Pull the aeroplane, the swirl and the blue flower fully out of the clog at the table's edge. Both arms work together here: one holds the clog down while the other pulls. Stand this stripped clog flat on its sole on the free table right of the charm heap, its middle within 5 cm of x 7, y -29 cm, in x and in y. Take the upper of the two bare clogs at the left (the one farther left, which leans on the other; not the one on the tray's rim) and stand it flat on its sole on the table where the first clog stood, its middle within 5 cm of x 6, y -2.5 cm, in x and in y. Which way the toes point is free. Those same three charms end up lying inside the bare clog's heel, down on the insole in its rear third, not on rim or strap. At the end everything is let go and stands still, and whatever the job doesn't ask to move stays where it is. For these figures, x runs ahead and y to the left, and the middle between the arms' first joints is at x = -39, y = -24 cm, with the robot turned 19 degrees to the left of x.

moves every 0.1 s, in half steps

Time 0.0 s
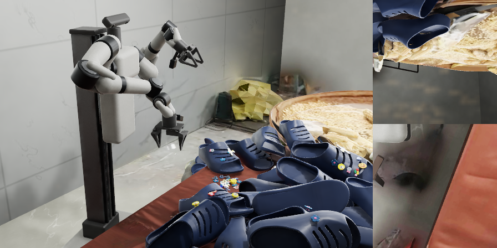C520 R485675652501600503595500468089e416589615 L517612753573564475532500595089e444626817

Le500500500
R498504506 L502502501499500502500e502500501
R498504506 L508500501494498504500e504502500
R499502504 L514496503490498505500e509504499
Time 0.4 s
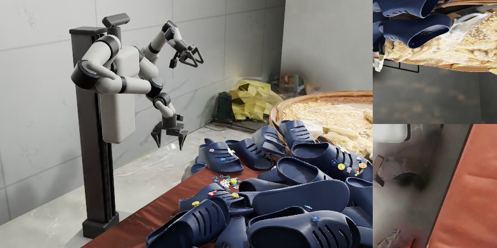C520 R485675652501600503595500468089e416589615 L518612753572564474532502595089e444626817

R499502504 L519494505488496504500e511506498
R499502504 L525490507486494503500e513508499
R499504504 L529488509481492506500e516508497
R499504504 L534486511478492507500e518510496
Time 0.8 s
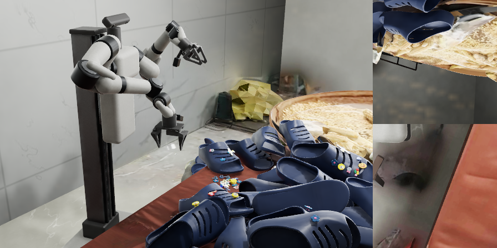C520 R485675652501600503595500468089e416589615 L523610754571564470528514595089e447628817

R497502503 L537484509478492507500e523510496
R497502503 L541484509476492508500e525510495
R499502504 L544484508473492509500e528510493
R499504504 L547486507472492511500e531512492
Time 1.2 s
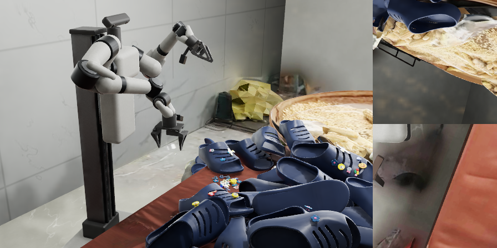C520 R485675652501600503595500468089e416589615 L531607755568562462522532592089e453630816

R499504504 L549486501472492511500e533510491
R499502504 L551484500470492512500e536510490
R499502504 L553486496469494514500e539510487
R498502506 L553488490470496517500e542508486
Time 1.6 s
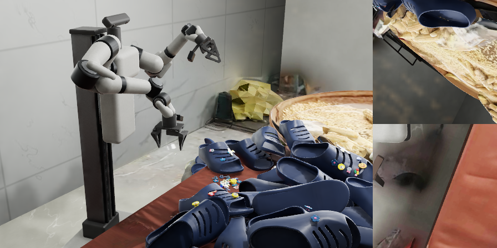C520 R485675652501600503595500468089e416589615 L540605754565560453515550585089e459631814

R498504506 L554490482470496517500e544506484
R499504504 L554492475472498517500e546504481
R499502504 L552496468473500520500e548502479
R499502504 L549496459475502523500e551498476
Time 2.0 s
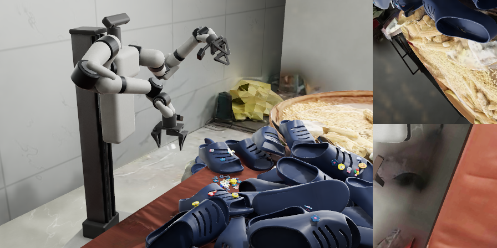C520 R485675652501600503595500468089e416589615 L552605747555558440505569572089e470632810

R499502504 L545496448477502521500e552496475
R499502504 L542500439479504522500e551492472
R499504504 L537502428483506523500e554488471
R499504504 L531504417487508525500e555482467
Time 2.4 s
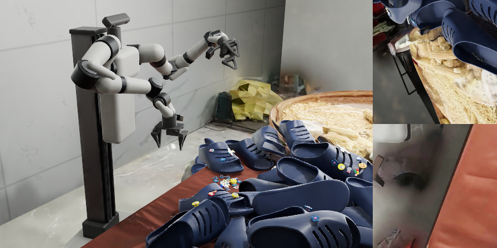C520 R485675652501600503595500468089e416589615 L560606734542558431494578562089e480630804

L521502408489510524500e554478464
L513506402494512523500e552474464
L503510399498512523500e548472462
L495514394502512522500e546468462
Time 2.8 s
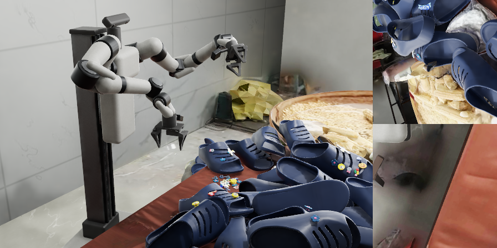C520 R485675652501600503595500468089e416589615 L561609714526562426485579560089e490625797

L485516392507512522500e545464459
L473522394510514519500e541462460
L465526398515514516500e537458458
L459534404518512515500e532456459
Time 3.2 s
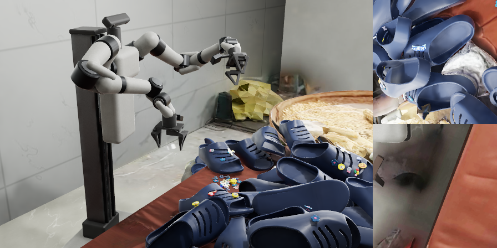C520 R485675652501600503595500468089e416589615 L556616692509570429480571568089e497617789

L452538410522512515500e530454460
L448544421524512511500e525454460
L447550431528510506500e521452461
L448554444530508505500e516452463
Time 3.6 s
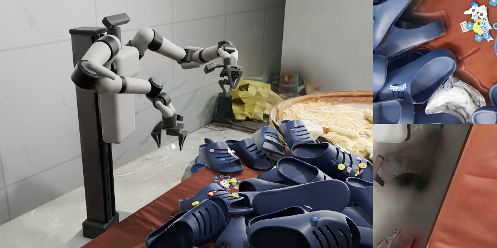C520 R485675652501600503595500468089e416589615 L546625678499580441480558579089e502609782

L448558455531508503500e514452462
L454560470532506499500e511454466
L455562483533506497500e507454469
L462560494534504495500e505456470
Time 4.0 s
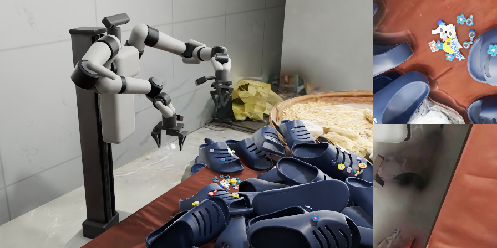C520 R485675652501600503595500468089e416589615 L535639671496593462484537592089e504599775

L470560506533504493500e502458473
L475558514531502490500e499460474
L483554522531500490500e498462478
L488548526529500490500e496464477
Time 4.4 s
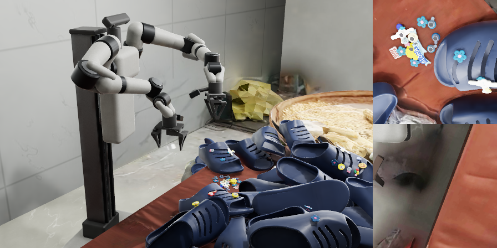C520 R485675652501600503595500468089e416589615 L530651674501599483487517598089e504592770

L493542530527500491500e494466481
L496538533525500490500e495470483
L503534533521500489500e494474487
L501528532519500490500e496478488
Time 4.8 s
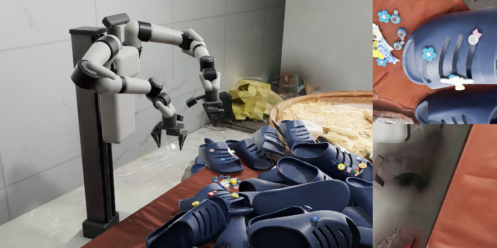C520 R485675652501600503595500468089e416589615 L529658679507600497487504599089e503586767

L502522529515500493500e495482490
L504516523513500494500e497486490
L505514517510498495500e498492493
L502510511508498496500e500496496
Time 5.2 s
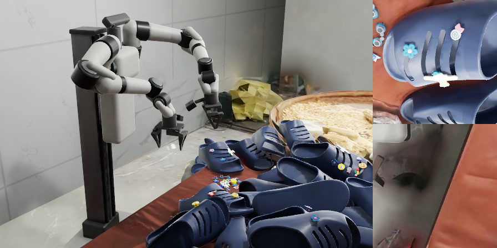C520 R485675652501600503595500468089e416589615 L530661684511599505487496599089e502583766

L502508507e499498497
L500506506
L500506506
L498506506
L498506506
L498506506
L498506506
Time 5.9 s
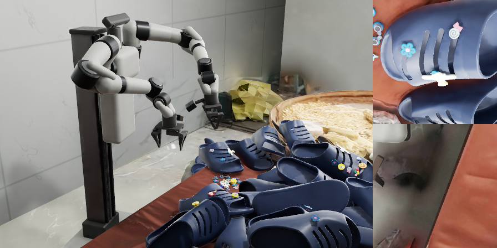C520 R485675652501600503595500468089e417589615 L530661684512599507486495599089e502583765

L498504506
hold
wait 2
R507504528490490505494
R513508556482478508494
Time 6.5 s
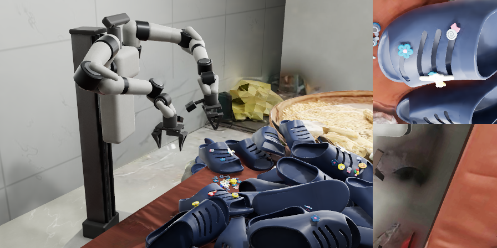C520 R485676654498600498596501471085e421591616 L530662684512599507486494599089e502583765

R521506587479470511489
R531500582476470508492
R533500583476470508488
R529502583476468508493e625482578
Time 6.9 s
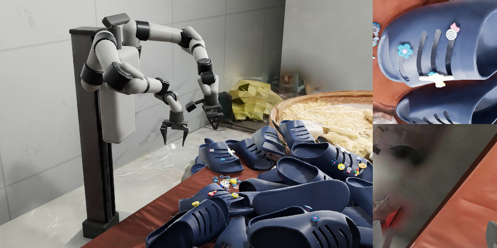C520 R489678670492598481599506490069e444593626 L530662684512599507486494599089e502583765

R527504583475468510488e619478593
R525504582474470512492
R524504584475470510488
R520506584477470511493
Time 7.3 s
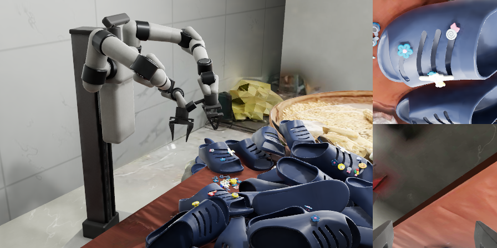C520 R495680685490592462599514508053e465589646 L530662684512599507486494599089e502583765

R521506582476470512489
R522506579474470512493e553476633
R524508573474468512488e538476634
R531506567475468510492
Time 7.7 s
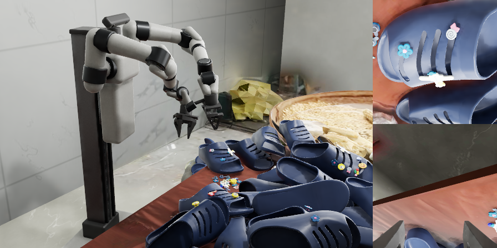C520 R500682699492583445594525524037e474587669 L530662684512599507486494599089e502583765

R554512561485480507495
R568518559492490505500
R576520543e503518572
R570520530e501516560
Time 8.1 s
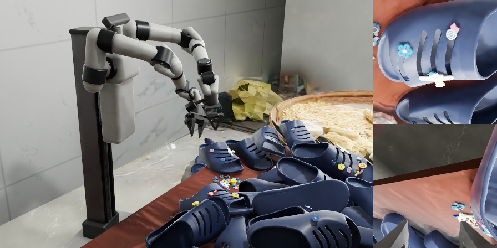C520 R514684708493579439592529527035e477590685 L530662684512599507486494599089e502583765

R558516522
R548514516
R521512508
R502506505
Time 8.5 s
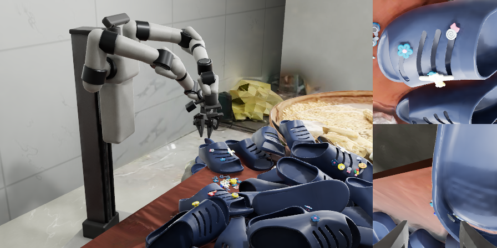C520 R523686710494580440592528528035e477593690 L530662684512599507486494599089e502583765

R496502500
R495502502
R496502499
R496502499
R496502499
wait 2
R495520483 L523516506504496501495
R497540469 L546534513510492502495
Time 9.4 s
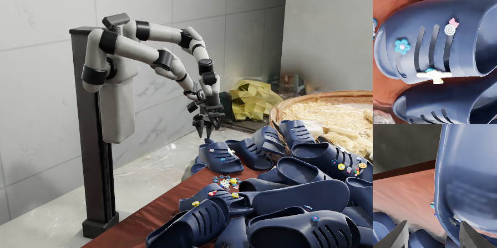C520 R522687710494579439591529528035e477594690 L532662685512599509485493599087e502583765

R495546466 L570550518516486504489
R498540465 L568556512517488506492
R502536467 L561556503515488506488
R501538468 L549558501515488506493e505534429
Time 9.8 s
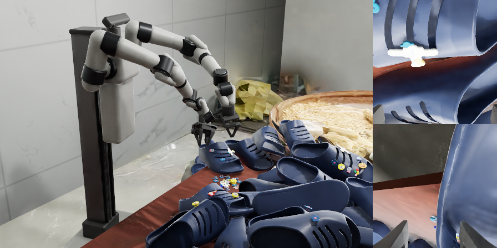C520 R521696704493579439591530529035e477599687 L549674691508597524472479594071e505592755

R500532472 L521562489509494505500e501528439
R500524477 L503564480
R503512486 L487558472497506503500
R503506491 L486556475
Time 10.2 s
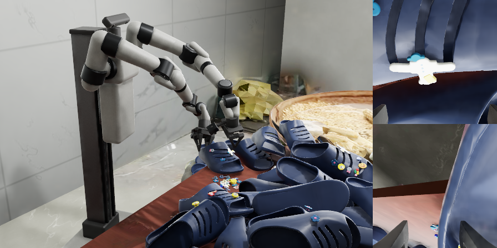C520 R520700701493579439591530529035e477602685 L551685690506596528471475592068e505598747

R505502493500500500466 L491532484
R504502495500500500466 L494514487
R505502493501500498480 L497504490
R502502494501500498494 L498502493
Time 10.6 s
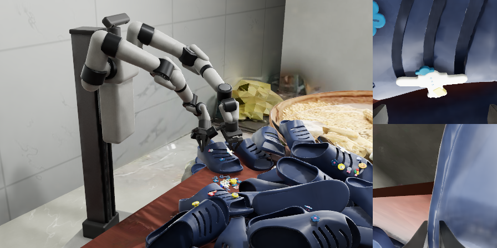C520 R520700701493579439591530529007e477602685 L550688689506596528471474592068e505600745

R504500495501500498494 L498500493
R505500493501502498494 L498500493
R505500493 L498502493
R503502492 L498502493
R503502492 L498502493
R503502492 L498502493
R505500493 L498502493
R505500493 L498502493
R503502492 L498500495
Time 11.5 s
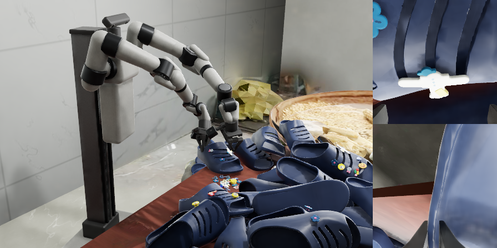C520 R520700701493579439591530529007e477602685 L550688688506596528472475593068e505600745

R503502492 L500500496
R505500493
R505500493
R503502492
R503502492
R503502492
R503500492
R505500493
R502502494
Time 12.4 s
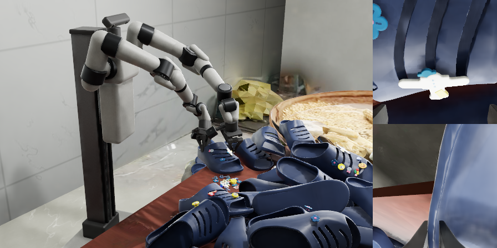C520 R521700701493579440591530529007e477602685 L550688688506596527472475593068e505600745

R502502494
R501500496 L498516499500494500500
R501500496 L496530500500488500500
R502500494 L494536504500492500500
R502500494 L499532508
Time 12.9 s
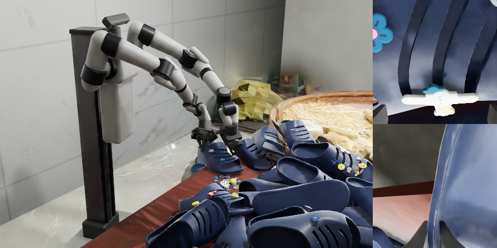C520 R521700701493579440591530529007e477602685 L549692688505596527469476592068e504602744

R502502494 L501524509
R502502494 L499520508
R502500494 L499514504
R501500496 L499512504
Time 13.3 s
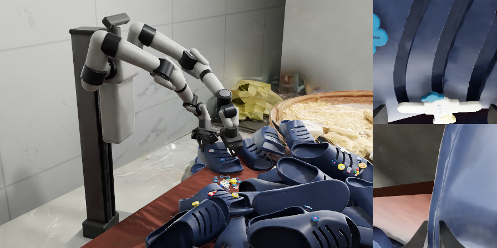C520 R521700701493579440591530529007e477602685 L550695689505596527468476592068e504604744

R501500496 L499512504
R501500496 L499510504
R500500496 L498510506500498500460
R500500496 L498510506500498500460
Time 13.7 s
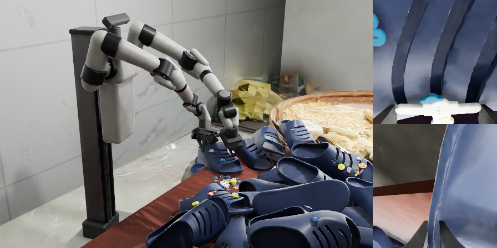C520 R521700700494579439591530529007e477601685 L550695689505596527468476592056e504604744

R501502496 L498508506502498501460e500496496
L496508505501500503460
L500506506500500500460
L499506504498498499460
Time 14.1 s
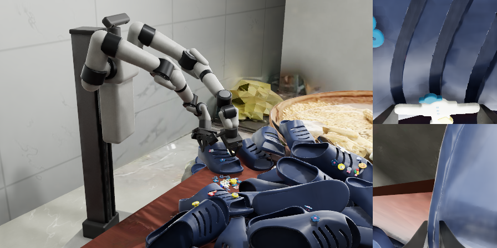C520 R521700700494579439591530529007e477601685 L550696689506596528469475592054e504603743

L499498502
L500490500
L500484500
L499480497
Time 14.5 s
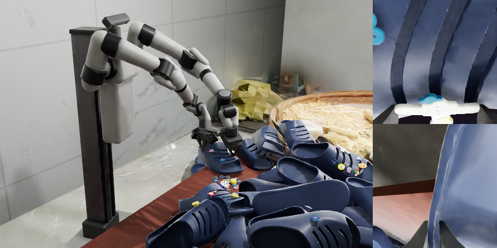C520 R521700700494579440591530529007e477601685 L550695689506596527469476592054e504603743

L500470496
L501464492
L504452501
L508442507
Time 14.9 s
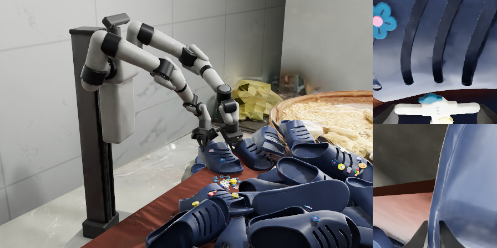C520 R521700700494579440591530529007e477602685 L550689687506596526469477592054e504600743

L508458507e499468502
L504482508e497482497
L501500509
L497502503
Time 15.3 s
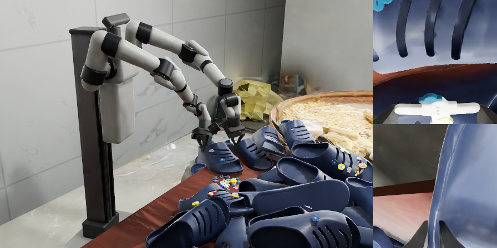C520 R521700700494579440591530529007e477602685 L552683688507596527468477592054e504595744

L497502503
L495502502
L495502502
L495502502
L495502502
L497502503
L499502504
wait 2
L514488526491500495490
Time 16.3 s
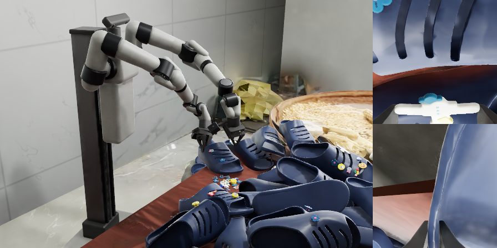C520 R521700700494579440591530529007e477602685 L551683688506596525468478592054e504594746

L530476552483500487490
L553466586478498479490
L568458600474496473490
L568468604473498475490
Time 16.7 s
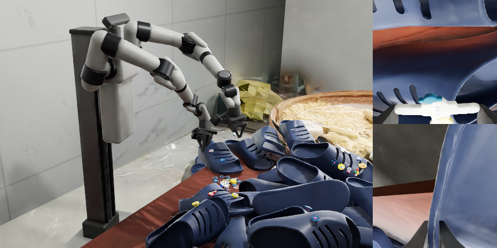C520 R521700700494579440591530529007e477602685 L557679698516598511469495595054e503588760

L571476601473498475490
L576488601475498476490
L572500599478500479490
L570510592479500482490
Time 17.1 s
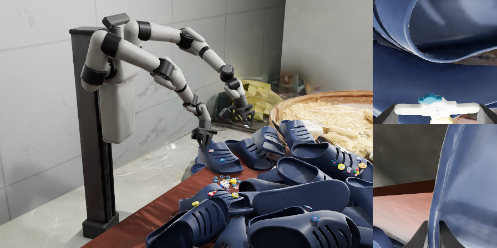C520 R521700700494579440591530529007e477602685 L573676718534594490470520593054e499585775

L567520591480498484490
L563514579482498485490
L555512565484500486490
L541510549489502490490
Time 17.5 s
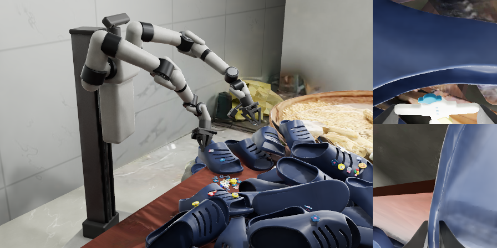C520 R521700700494579440591530529007e477602685 L585679732543588479473534590054e499589780

L531510543492500493490
L518504521496500494490
L509500510
L503498503
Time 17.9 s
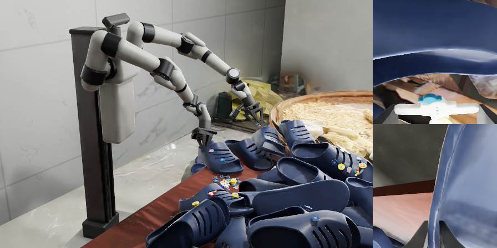C520 R521700700494579440591530529007e477602685 L588680736545586477474537589054e499591780

L504496501
L504496501
L504496501
L504496501
L504496501
L504498501
L504498501
L504496501
L503496499
L504496501
L504496501
L504496501
L504496501
L504496501
L504498501
L501498503
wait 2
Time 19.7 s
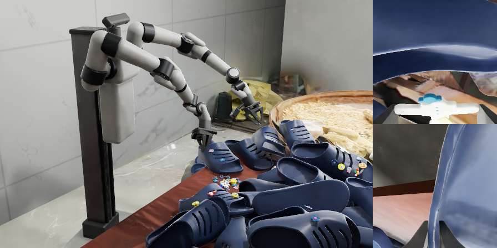C520 R521700700494579440591530529007e477602685 L588679737546586477474537589054e499592780

hold
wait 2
L511520493499500497490
L524540488498500493490
L525556484500500494490
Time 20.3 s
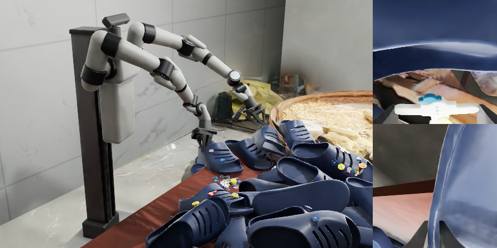C520 R521700700494579440591530529007e477602685 L591683737548584477475538589054e500595778

L520556475500502494490
L521544478
L520538482
L516534485
